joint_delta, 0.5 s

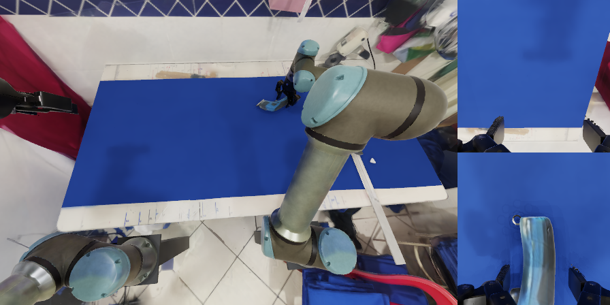R joints 75 -54 87 -125 -90 -137, 689 -373 26, 0 0 -100, -85 -53 0, 68. L joints 73 -126 113 -104 -83 -14, 371 381 411, 46 0 -89, 1 100 0, 88. Camera 79 -1 763, 40 -7 -91, -8 -100 4

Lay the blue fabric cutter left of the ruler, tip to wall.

R500507498501502504456
